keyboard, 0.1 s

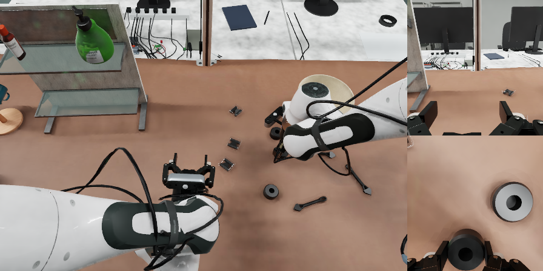R 304 869 466, 0 100 0, 71 0 70, 52. L -34 688 357, 6 21 98, 100 0 -6, 87. Camera 887, 0 85 53, 100 -1 0

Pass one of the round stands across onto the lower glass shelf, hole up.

R> a3 r10 q1 x40 L> w1 x1
